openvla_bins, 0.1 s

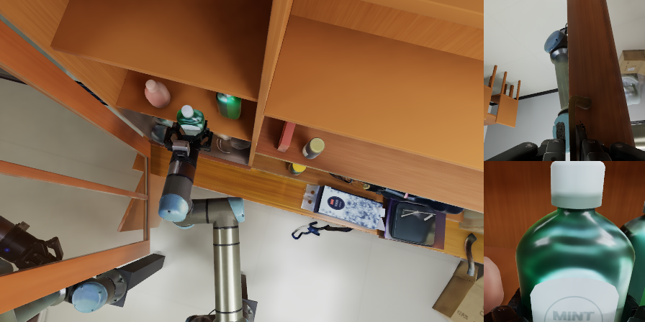R -154 -126 952, 9 -84 53, 99 10 -2, 79. L -482 302 813, 63 66 42, 67 -73 14, 12. Camera 1919, 0 -18 -98

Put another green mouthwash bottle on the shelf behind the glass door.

125 114 130 129 128 128 115 128 128 128 128 128 128 34
